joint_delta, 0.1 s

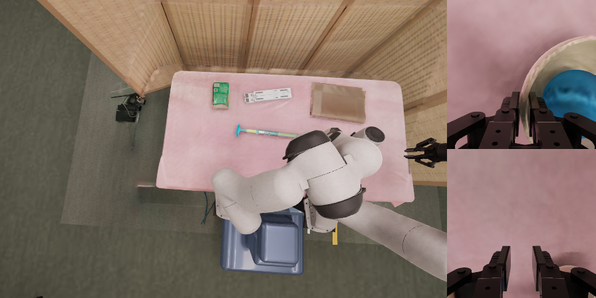R joints -12 -9 -38 -140 6 123 -2, 298 -550 192, 2 25 -97, -100 10 0, 20. L joints -52 28 -10 -120 -19 151 -50, 257 -298 55, -16 -19 -97, -63 -74 25, 7. Camera 89 305 1023, 14 2 -99, 13 -99 0

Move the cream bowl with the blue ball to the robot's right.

R500500500500500500500501 L502510497509497497508519
